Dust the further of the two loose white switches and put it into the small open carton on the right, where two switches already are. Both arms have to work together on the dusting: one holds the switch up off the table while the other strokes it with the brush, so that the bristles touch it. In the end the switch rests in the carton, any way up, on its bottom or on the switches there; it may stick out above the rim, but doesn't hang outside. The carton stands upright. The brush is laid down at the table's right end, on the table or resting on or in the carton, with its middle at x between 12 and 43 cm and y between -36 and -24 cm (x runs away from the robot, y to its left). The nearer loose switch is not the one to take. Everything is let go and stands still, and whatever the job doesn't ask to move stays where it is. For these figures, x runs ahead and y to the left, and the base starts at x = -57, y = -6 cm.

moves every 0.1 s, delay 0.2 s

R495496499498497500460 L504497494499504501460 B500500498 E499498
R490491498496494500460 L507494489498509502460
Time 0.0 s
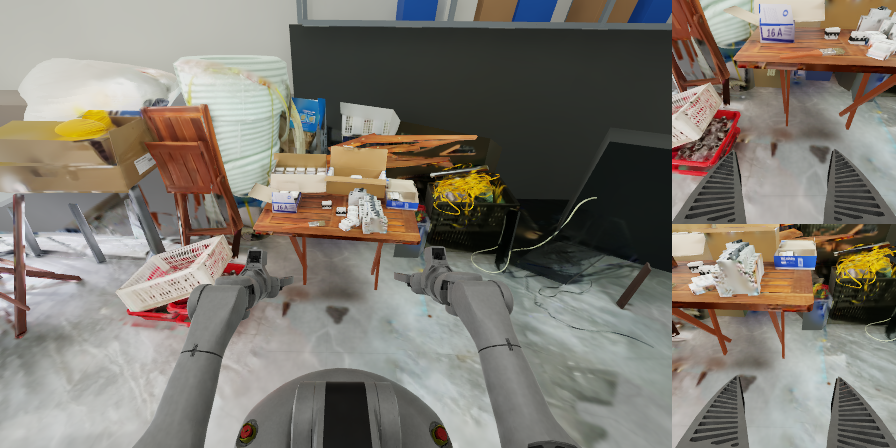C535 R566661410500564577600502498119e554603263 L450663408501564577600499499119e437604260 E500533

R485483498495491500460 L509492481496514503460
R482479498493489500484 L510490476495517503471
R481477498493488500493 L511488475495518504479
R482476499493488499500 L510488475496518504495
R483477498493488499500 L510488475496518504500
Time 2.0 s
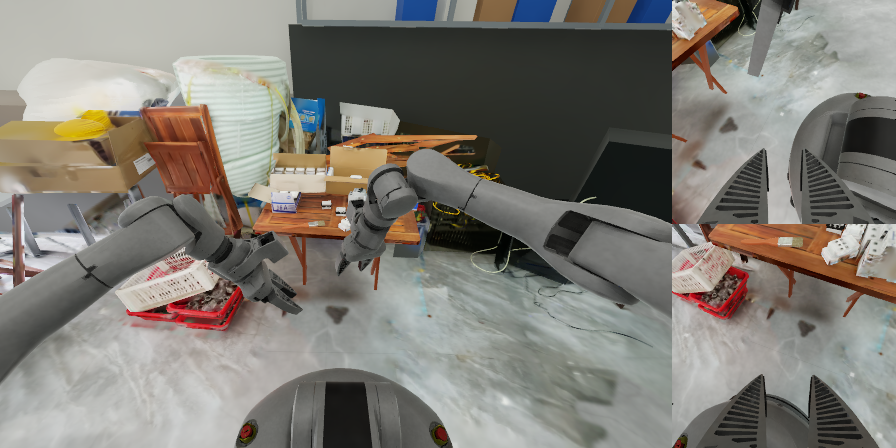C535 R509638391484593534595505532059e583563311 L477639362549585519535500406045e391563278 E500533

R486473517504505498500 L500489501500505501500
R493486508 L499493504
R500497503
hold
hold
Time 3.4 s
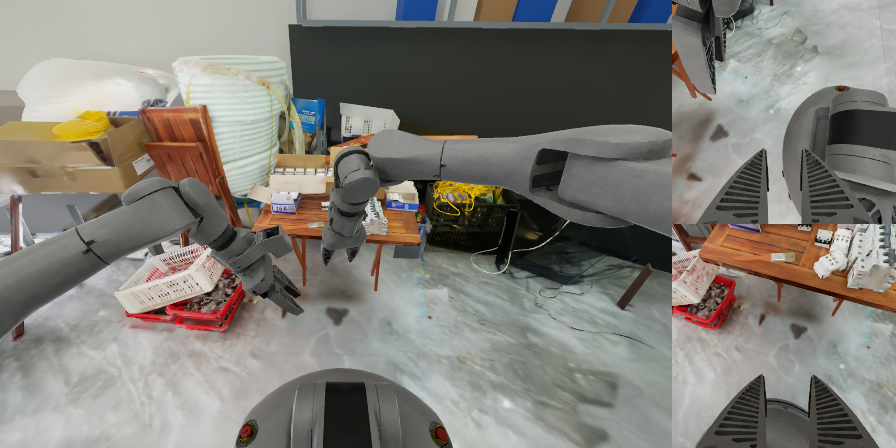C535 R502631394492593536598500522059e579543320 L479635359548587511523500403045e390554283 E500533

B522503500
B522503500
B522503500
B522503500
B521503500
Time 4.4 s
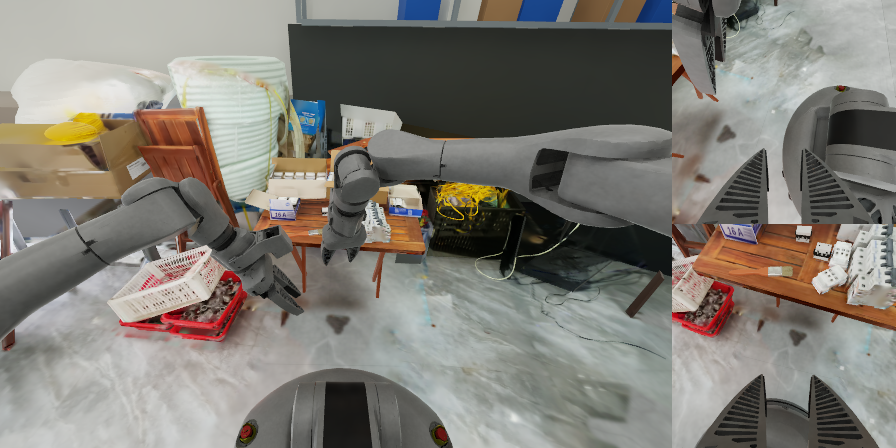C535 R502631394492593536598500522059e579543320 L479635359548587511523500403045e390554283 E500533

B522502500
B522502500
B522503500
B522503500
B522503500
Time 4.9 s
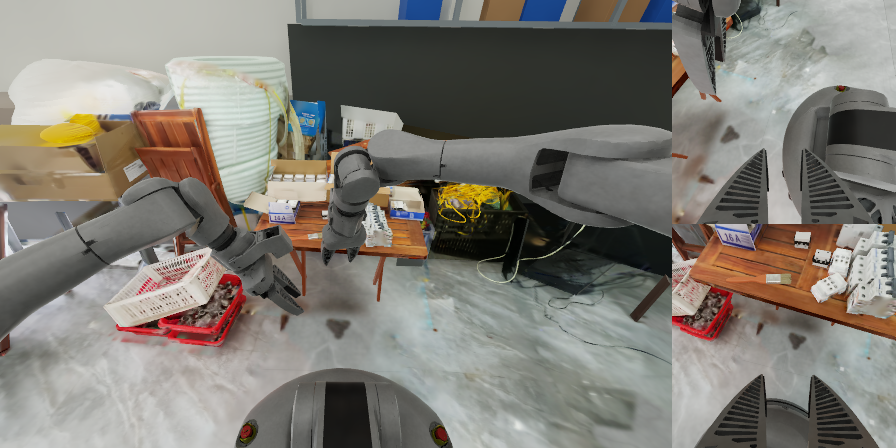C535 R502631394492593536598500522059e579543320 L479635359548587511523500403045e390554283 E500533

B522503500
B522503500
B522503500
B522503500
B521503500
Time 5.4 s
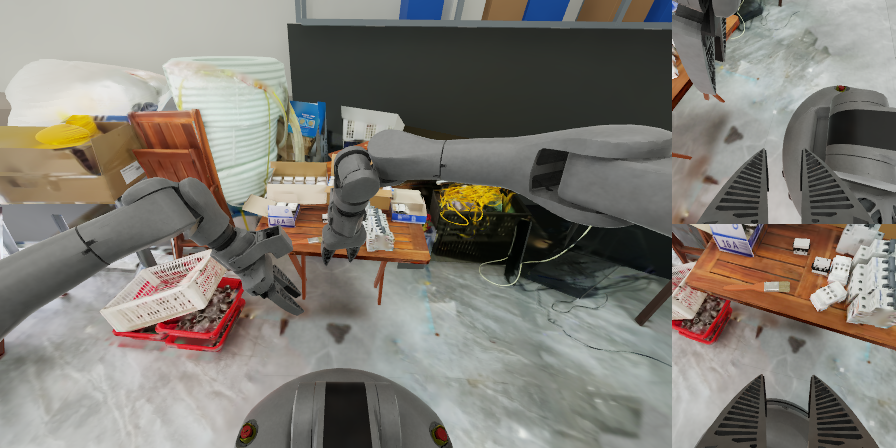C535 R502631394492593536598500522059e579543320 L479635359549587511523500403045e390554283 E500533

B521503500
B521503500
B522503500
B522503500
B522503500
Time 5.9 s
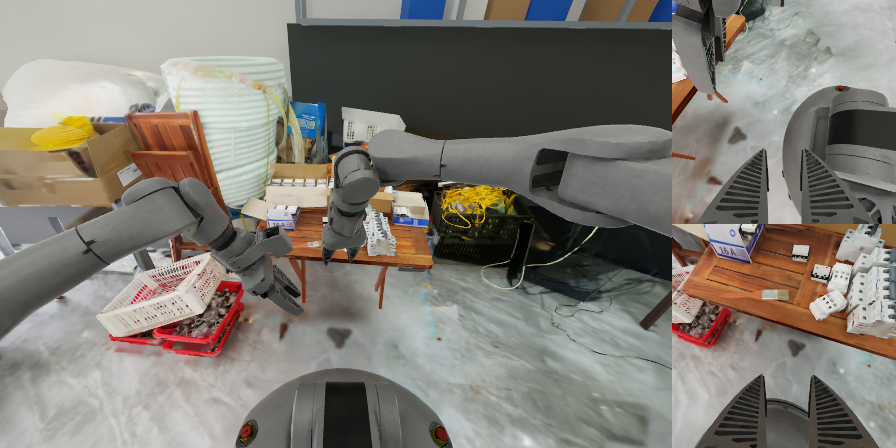C535 R502631394492593536598500522059e579543320 L479635359549587511523500403045e390554283 E500533

B522503500
B522503500
B522503500
B522503500
B522503500
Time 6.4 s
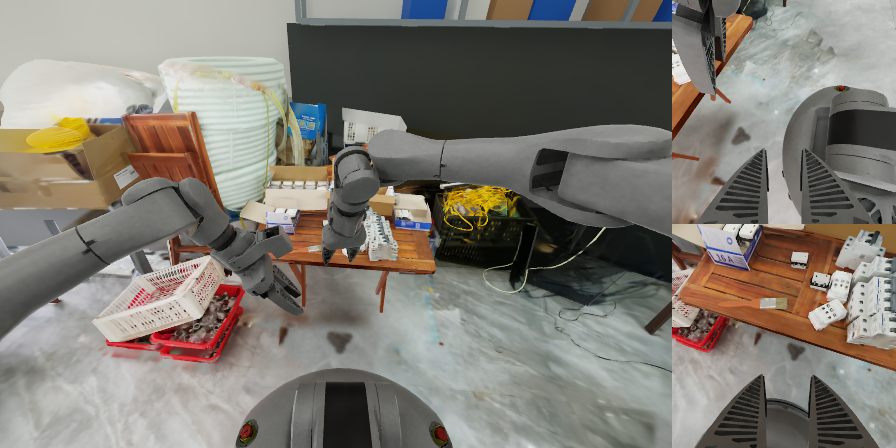C535 R502631394492593536598500522059e579543320 L479635359549587511523500403045e390554283 E500533

B522503500
B522502500
B522502500
B521502500
B521503500
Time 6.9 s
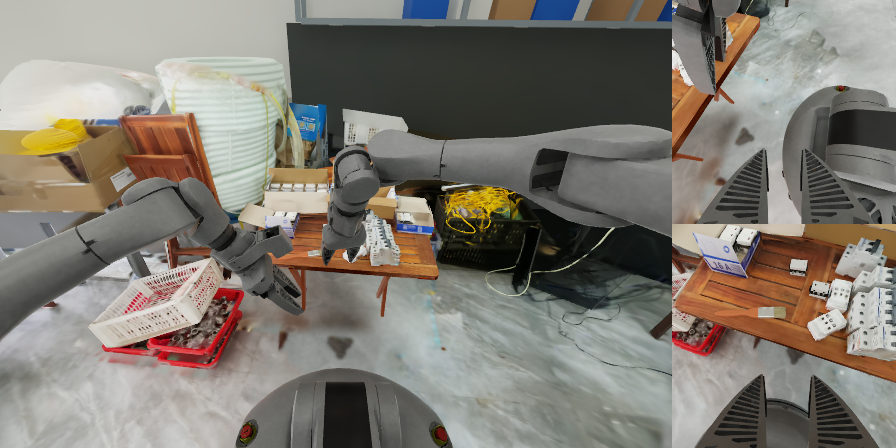C535 R502631394492593536598500522059e579543320 L479635359549587511523499403045e390554283 E500533

B521503500
B522503500
B522503500
B522503500
B522503500
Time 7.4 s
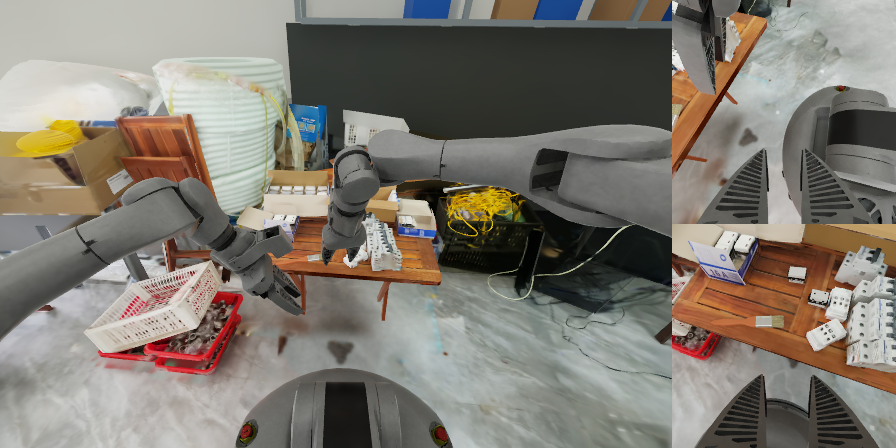C535 R502631394492593536598500522059e579543320 L479635359549587511523499403045e390554283 E500533

B522503500
B522503500
B522503500
B522503500
B522503500
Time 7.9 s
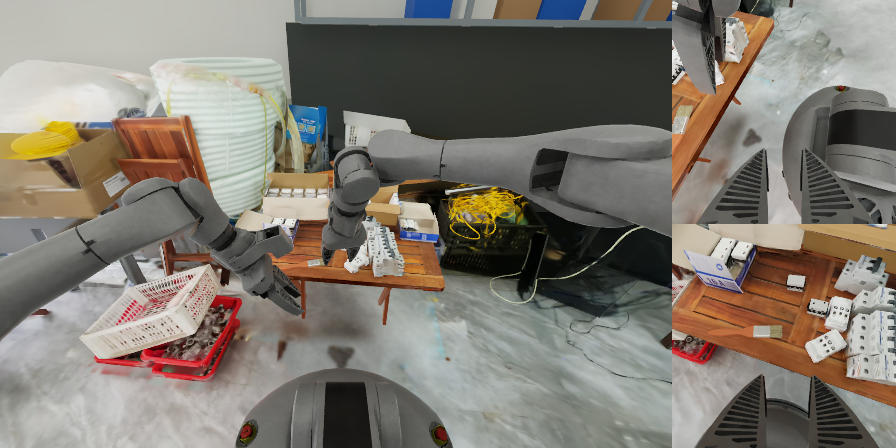C535 R502631394492593536598500522059e579543320 L479635359549587511523499403045e390554283 E500533

B522503500
B522503499
B521503500
B521503500
B521503500
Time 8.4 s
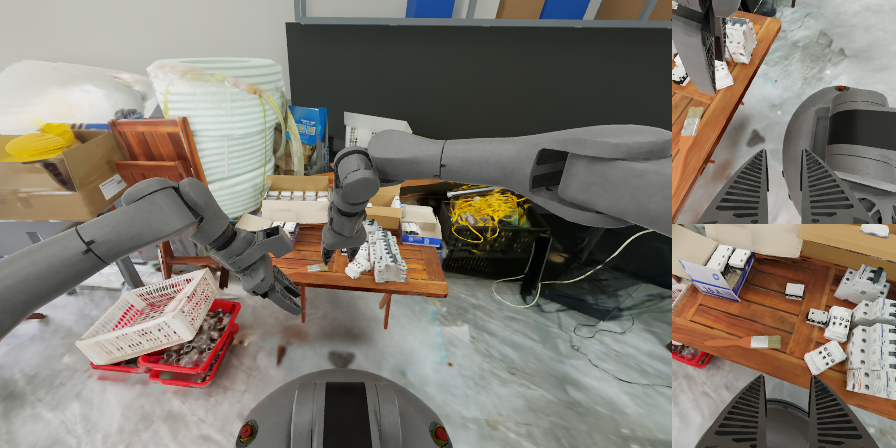C535 R502631394492593536598500522059e579543320 L479635359549587511523499403045e390554283 E500533

B522503500
B522503500
B522503500
B522503500
B522502500
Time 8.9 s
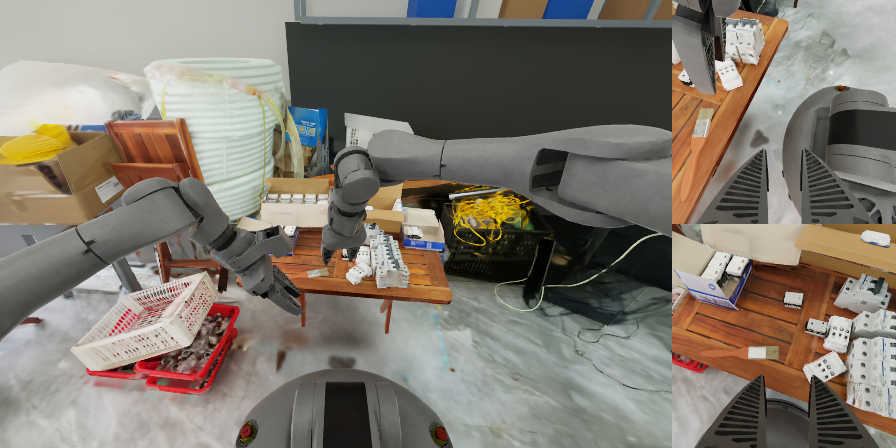C535 R502631394492593536598500521059e579543320 L479635359549587511523499403045e390554283 E500533

B522502500
B522502500
B522503500
B522503500
B522503500
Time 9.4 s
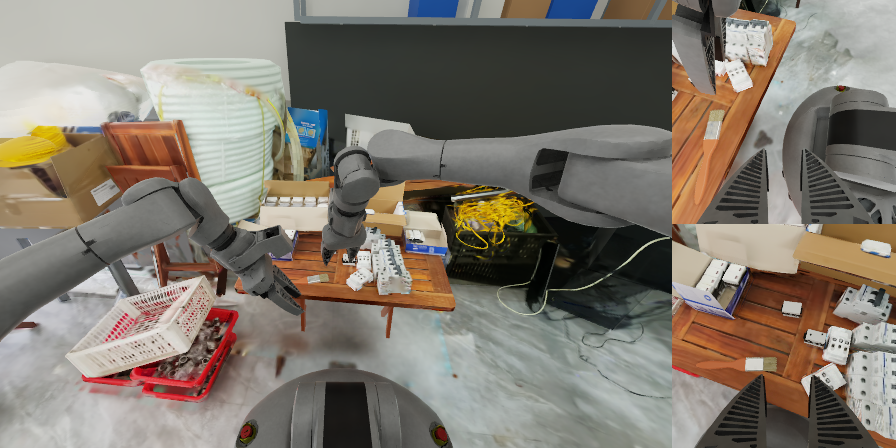C535 R502631394492593536598500521059e579543320 L479635359549587511523499403045e390554283 E500533

B522503500
B522503500
B521503500
B521503500
B521503500
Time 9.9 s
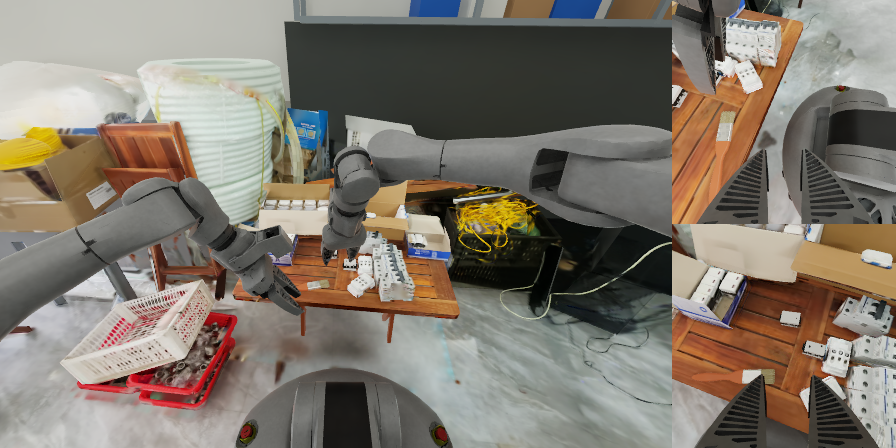C535 R502631394492593536598500521059e579543320 L479635359549587511523499403045e390554283 E500533

B522503500
B522503500
B522503500
B522503500
B522503500
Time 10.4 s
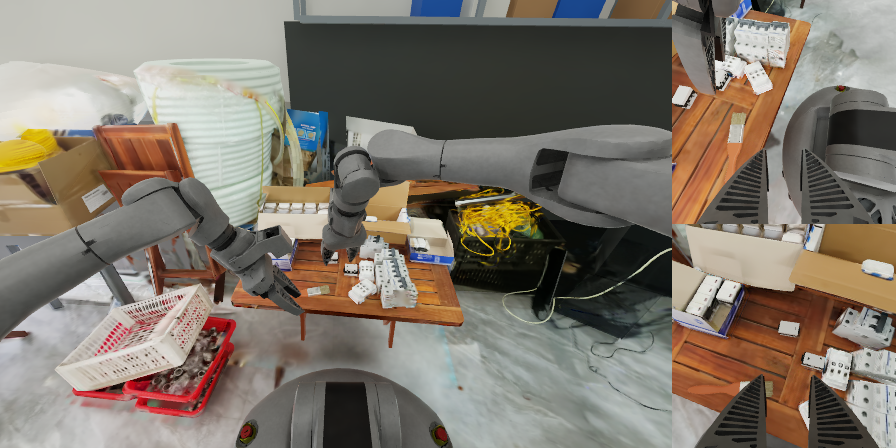C535 R502631394492593536598500521059e579543320 L479635359549587511523499403045e390554283 E500533

B522503500
B522503500
B522503500
B522503500
B522503500
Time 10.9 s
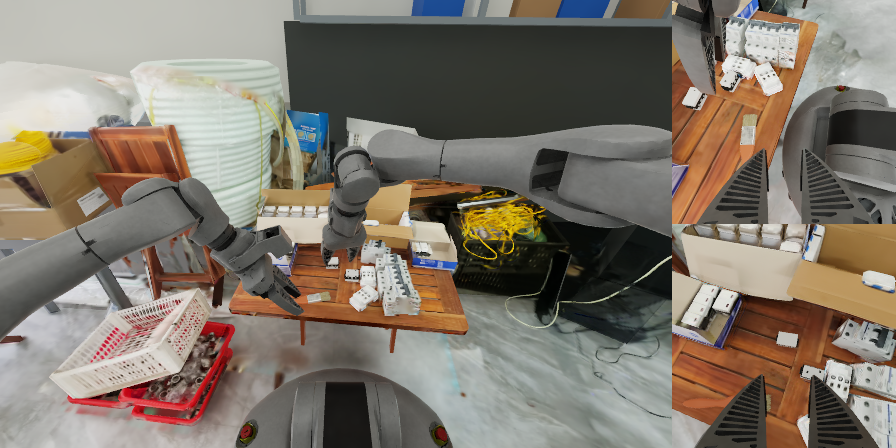C535 R502631394492593536598500521059e579543320 L479635359549587511523499403045e390554283 E500533

B522503500
B521503500
B521502500
B521502500
B522502500
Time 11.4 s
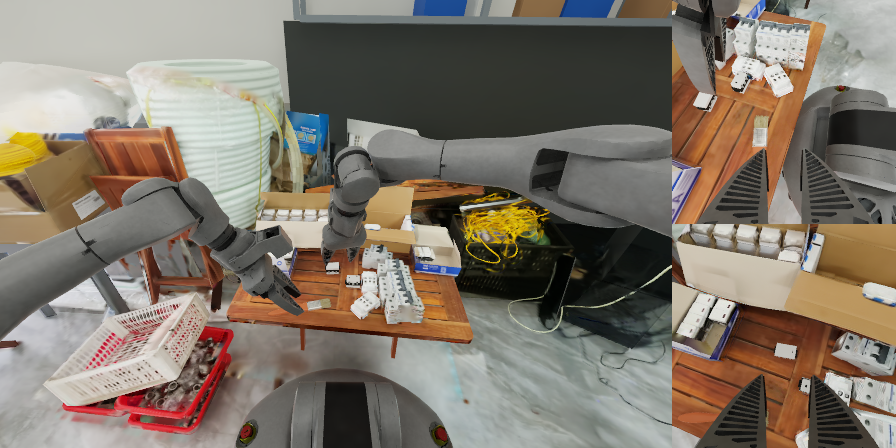C535 R502631394492593536598500521059e579543320 L479635359549587511523499403045e390554283 E500533

B522503500
B522503500
B522503500
B522503500
B517503500
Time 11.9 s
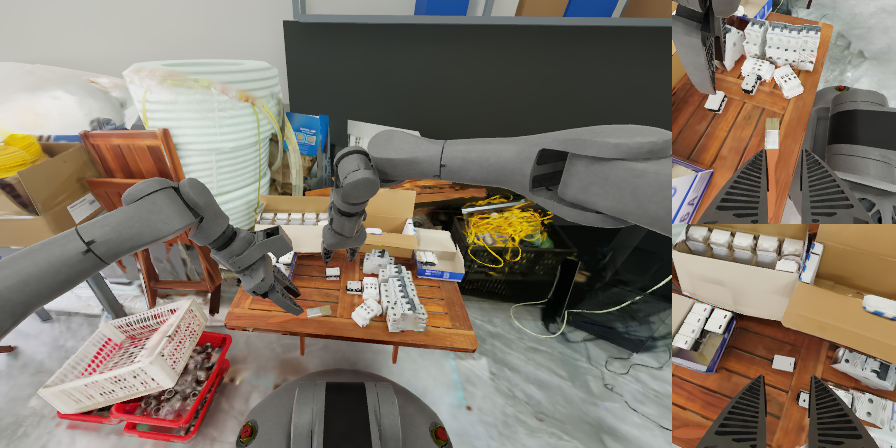C535 R502631394492593536598500521059e579543320 L479635359549587511523499403045e390554283 E500533

B512502500
B507502500
hold
hold
hold
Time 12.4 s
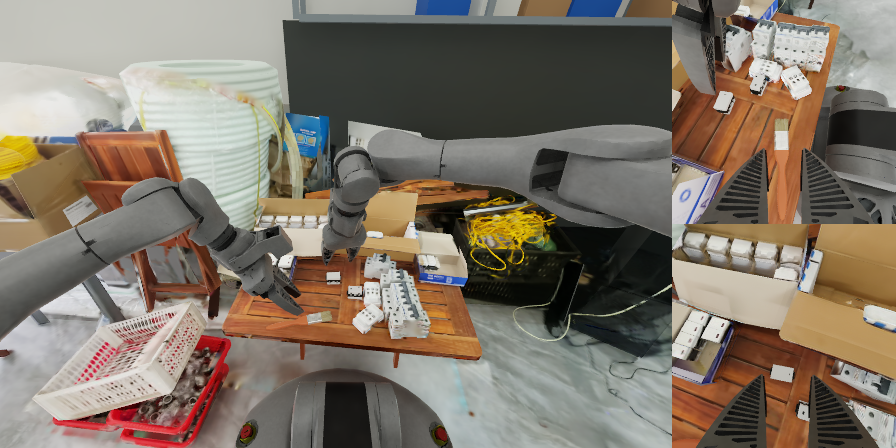C535 R502631394492593536598500521059e578544320 L479635359549587511523499403045e390555283 E500533

hold
R496510503 L504509502
R493520506 L508517504
R492532505 L510525506502499500500
R492538504e488506500 L510529506
R495531500e493501501 L506527501e505507503
R496514503 L502519501e502502502
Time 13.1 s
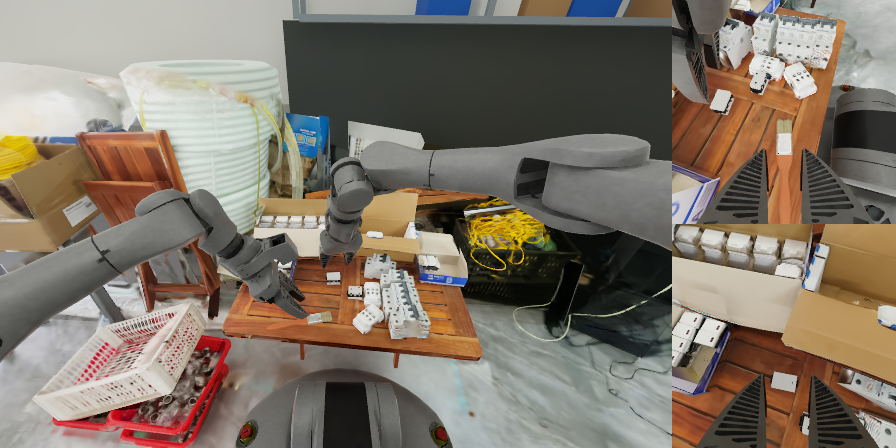C535 R501639396492593536598500521059e575546320 L482642361549587512524500403045e392557284 E500533

R497509502 L499510502
R499511501 L500508501
R500513498e501497501 L501509499
R500513498e501495501 L501510500
R498504502 L500508500
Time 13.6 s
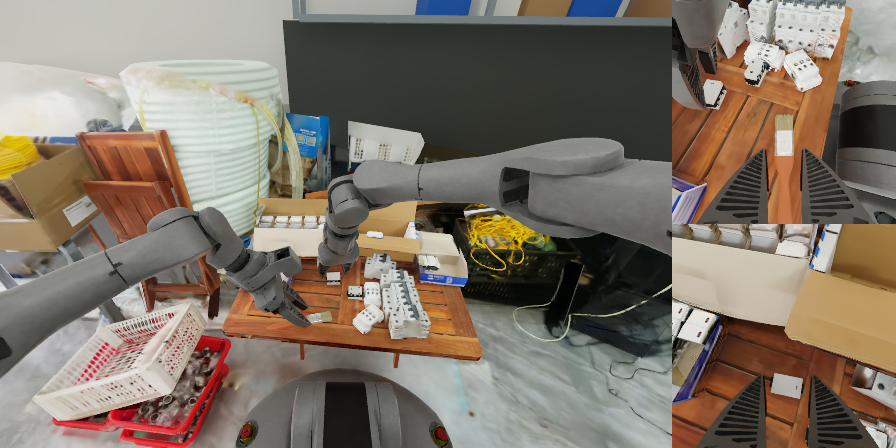C535 R500648397492593536598500521059e572547320 L482650361549587513524500403045e393560285 E500533

R498503502 L499506501
R499502500 L499504501
L500503501
L500502501
hold
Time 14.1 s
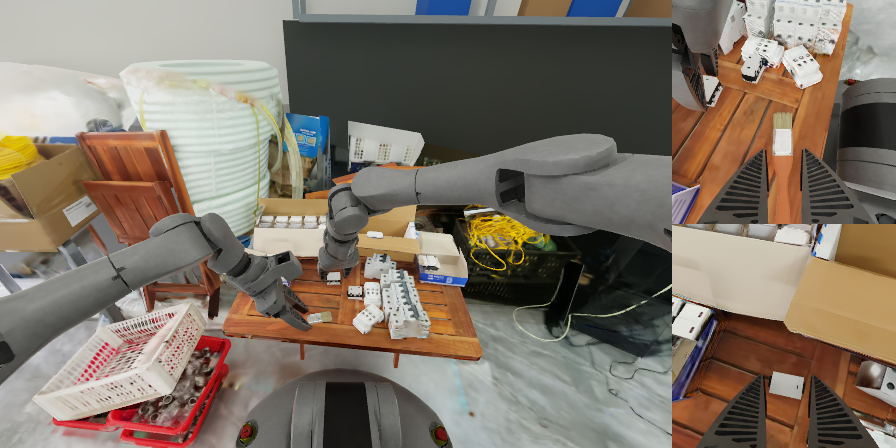C535 R500650397492593536598500521059e571546320 L483652361549586512524500403045e393561284 E500533

R500502499 L499501502
L499501502
hold
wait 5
R500500500500500501460 L500500500500500500460
R500500500500500501460 L500500500500500500460
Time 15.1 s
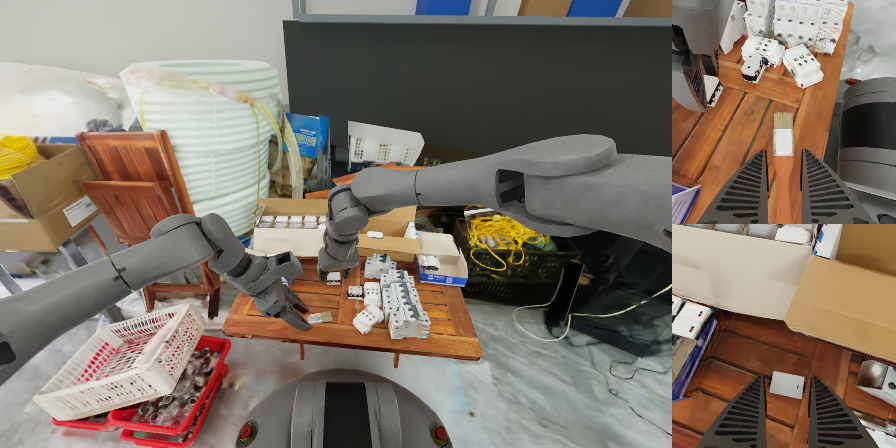C535 R500650397492593536598500521059e571546320 L483653361549586513524500403045e393561285 E500533

R500499500500500500460 L500500500500500500474
R500498501500500500460 L500500500500500500476
R501497501500500500460 L500500500500500500476
R501498501 L500500500500500500476
R500498500
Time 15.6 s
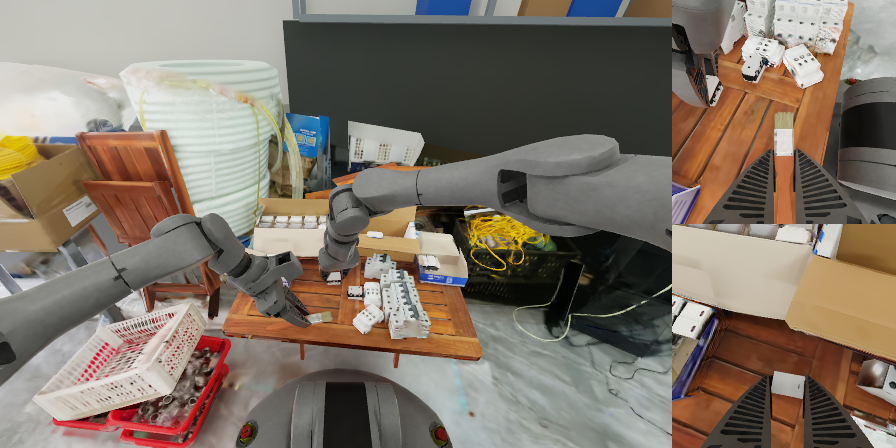C535 R499650397491593536598501522043e572546320 L483653361549586513524501403026e393561285 E500533

R500498500
R500487501 L500494500
R499475501 L500487500
R502462497501496503490 L499478502
R506456491502491507490 L499473502
R512462488502487509490 L499471507501500496490
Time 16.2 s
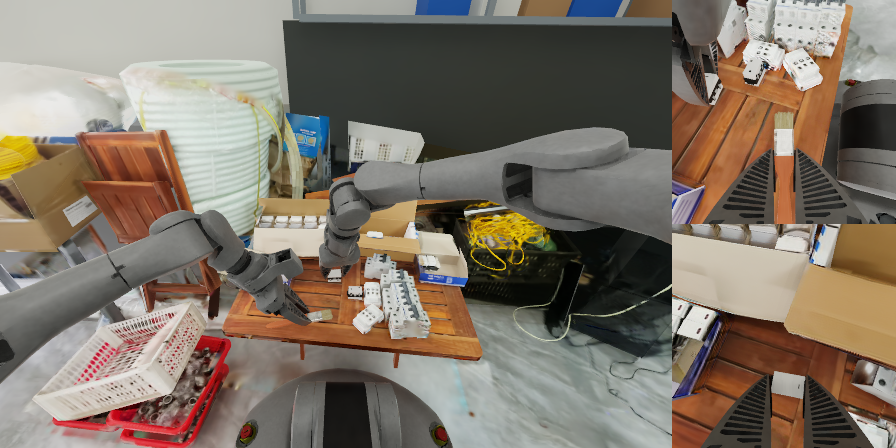C535 R500645396491593536597501522043e575544320 L483650361548587513524501403025e393560285 E500533

R515470486503486510490e554479484 L499472513503500494490
R516475484502486511490e552485480 L498477516504500493490
R517475484502486511490 L499479516504500492490
R518476484502486511490 L501481516504500492490
R516476483502486511490 L503483516503500492490
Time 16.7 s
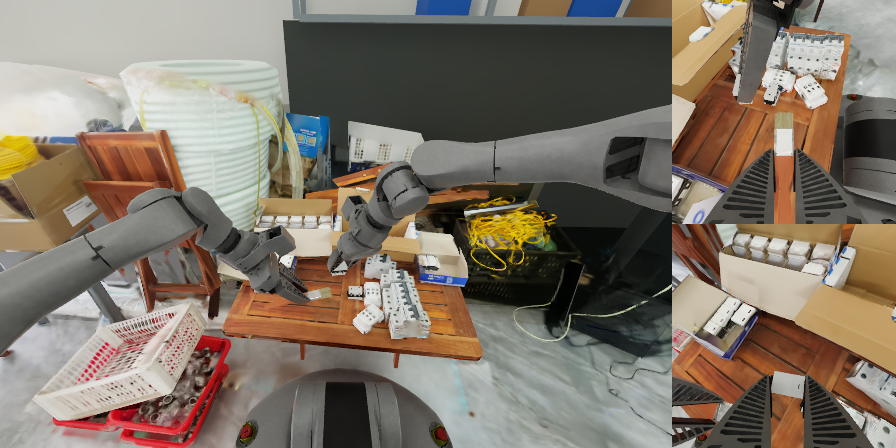C535 R503631387466588534588516545043e598535314 L482636368555582518524505403025e391557283 E500533

R514480487502489509490 L508488512502501494490
R511484491501492506490 L512493508501501496490e503499506
R506490497501496503490 L515495504e504498508
R503495501 L514495505
R500496502 L512496503
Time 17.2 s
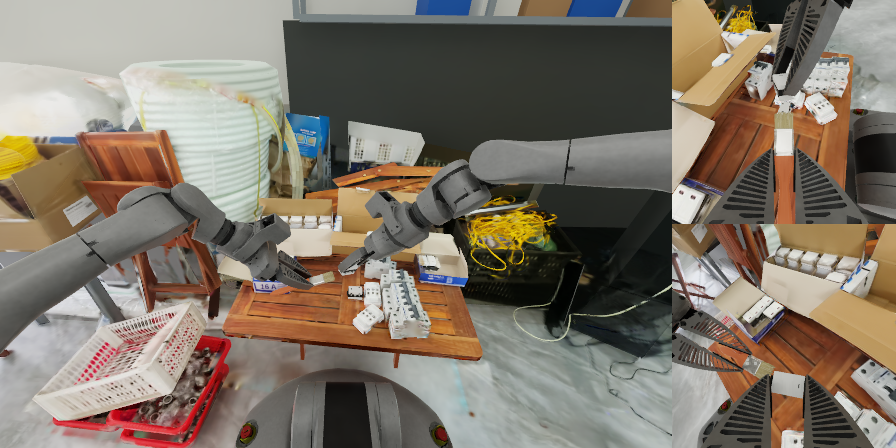C535 R509623380447580527573527562043e613534304 L485631374562575521524507403025e391557283 E500533

R499496502 L508498501
R499496502 L503499501
R499496502
R500497502
R500498501
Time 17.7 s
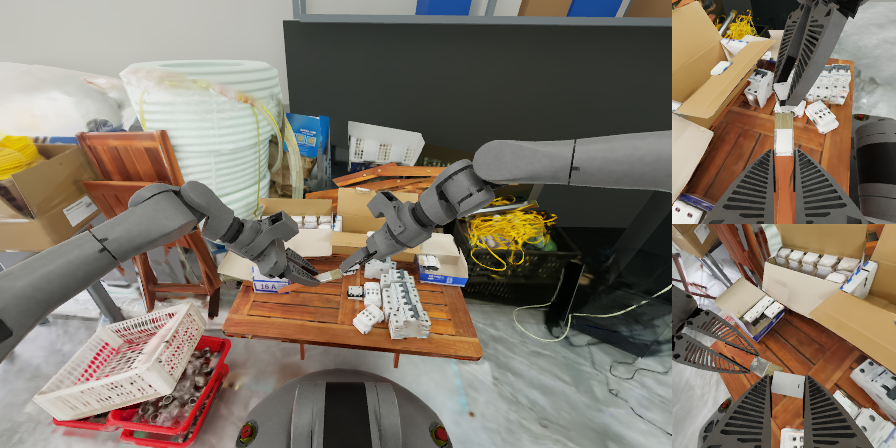C535 R509623380447580527573527563043e613534303 L489630375563575521524507403025e392557285 E500533

hold
hold
hold
hold
L501497500
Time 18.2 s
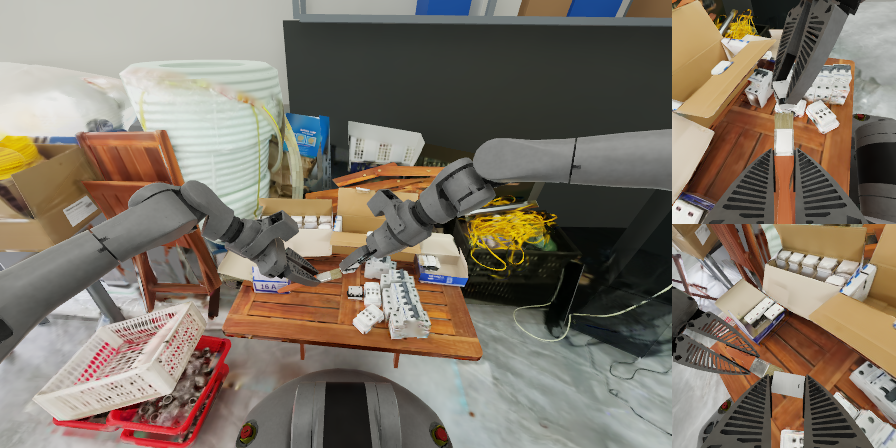C535 R509622380447580528573527563043e613534303 L489630375563575521524507403025e392557286 E500533

L503494500
L506495500
L508498500
L512502502
L515503505
L515502506
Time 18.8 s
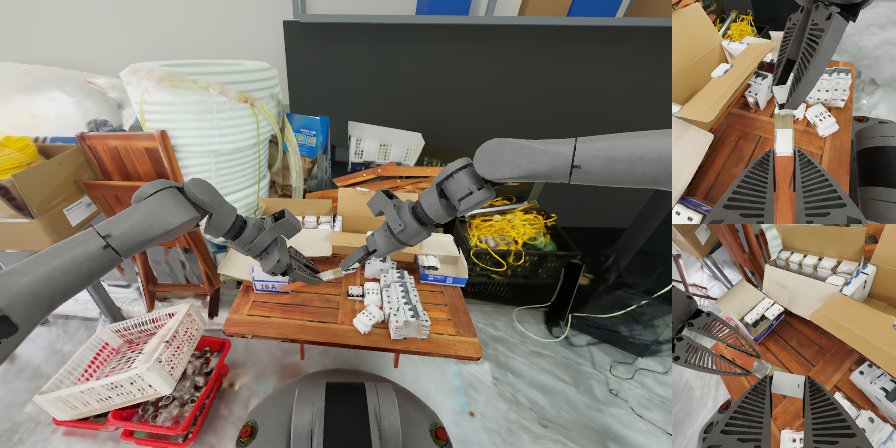C535 R509622380446580528573527563043e613534303 L491629376563575521524506403025e393557287 E500533

L514502505
L508500503
L503498502
L495495500
L490493498
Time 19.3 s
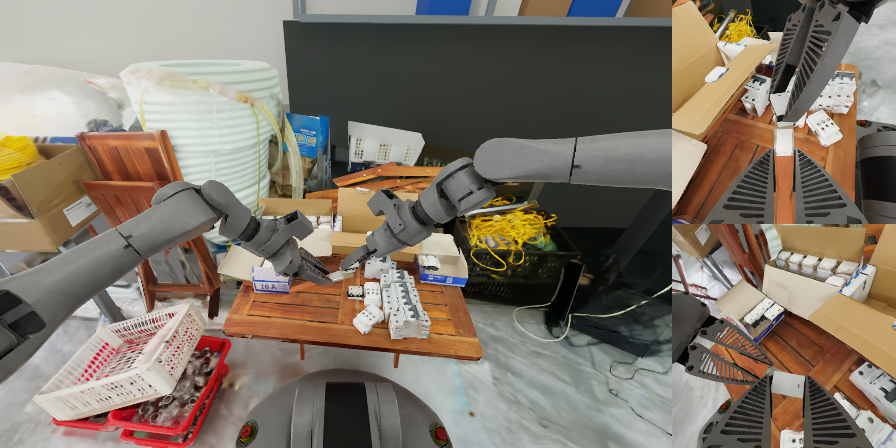C535 R509622380447580528573527563043e613534303 L497631377563575520524506403025e396559290 E500533

L486492496
L487492493
L490494494
L493495495
L500497497
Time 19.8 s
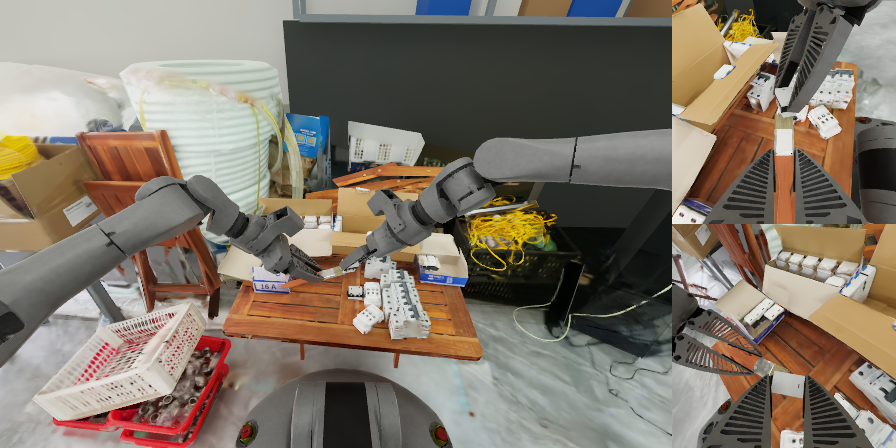C535 R509622380446580528573527563043e613534303 L490628377562575521525507403025e393557287 E500533

L506499499
L514501500
L517502503
L516501505
L514500506
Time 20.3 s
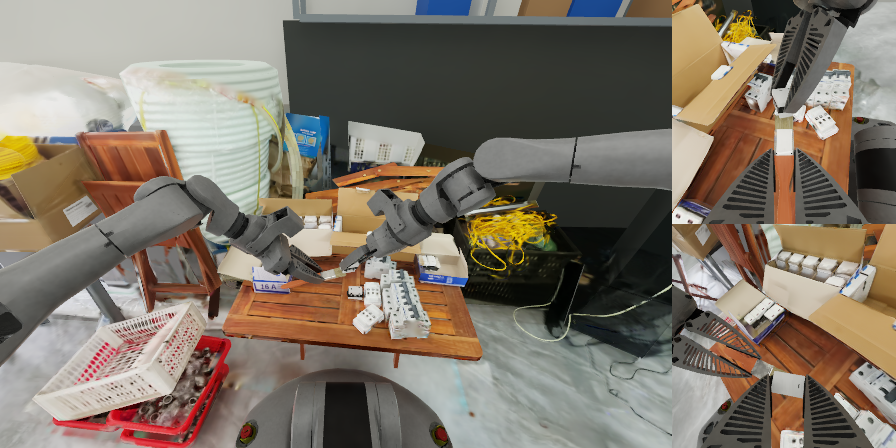C535 R509622380446580528573527563043e613534303 L492628376563575520524506403025e393557288 E500533

L509499504
L504497502
L496495500
L491493498
L487491496
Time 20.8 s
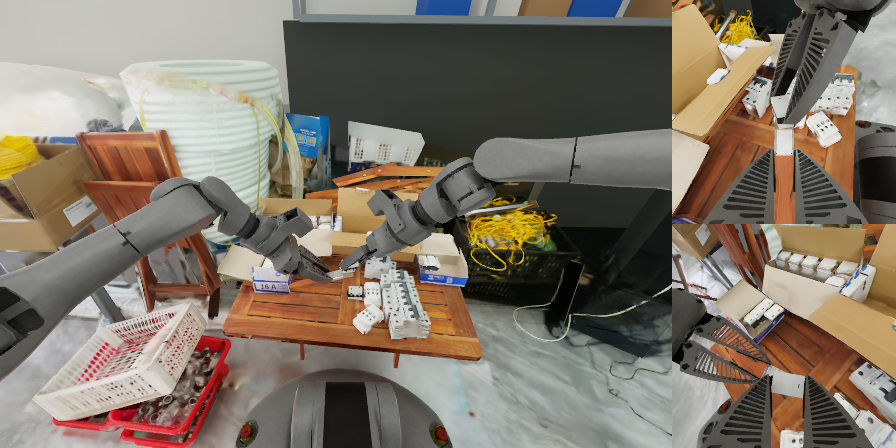C535 R509622380447580528573527563043e613534303 L496629377563575521524506403025e396559290 E500533

L486492493
L489493494
L493495495
L498497496
L501498497
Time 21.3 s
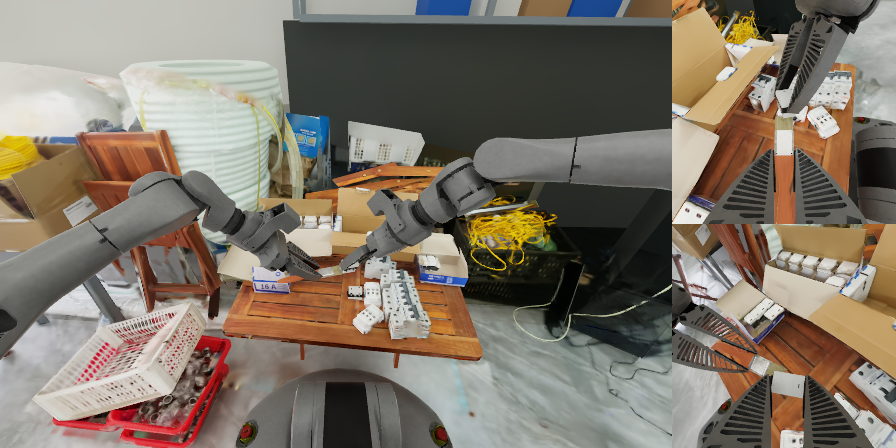C535 R509622380446580528573527563043e613534303 L489625376562575521525507403025e392556287 E500533

L503498497
L502498497
L502499498
L502499499
L502499499
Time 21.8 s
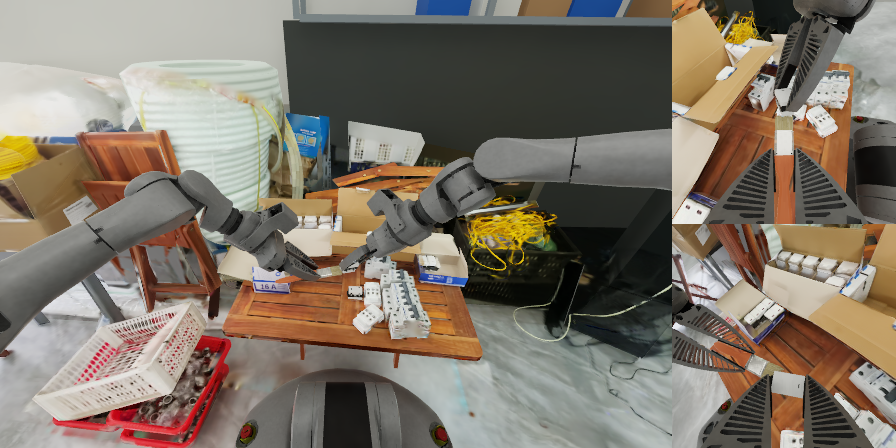C535 R509622380446580528573527563043e614534303 L489625376562575521525507403025e392556286 E500533

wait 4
R514499501499503498490 L497500499
R527498502499506497490 L493500498
R544496504499509495490 L502500494500497501490
R553494505499511494490 L514501488499494501490
R557492506499512494490 L530501482498492501490
R557492505499512494490 L540502481498491501490
